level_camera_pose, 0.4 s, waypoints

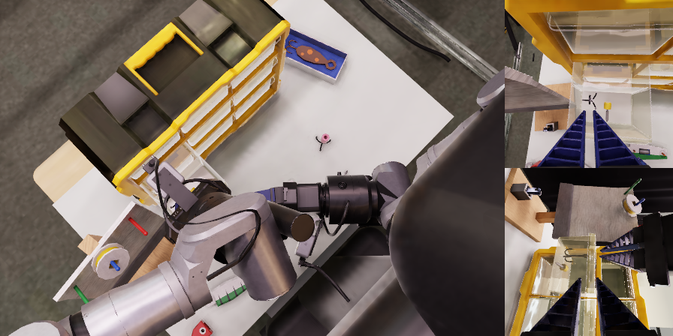R -27 821 101, -99 8 -8, -8 -100 0, 22. L -126 793 96, -49 81 31, 65 10 76, 12. Camera 1016, 0 98 19, 100 0 0
R493705275401508492492400500022 L469698274451581531565510576012

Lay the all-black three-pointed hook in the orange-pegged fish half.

R493705276401508493492400500022 L468700274450581532565511575011
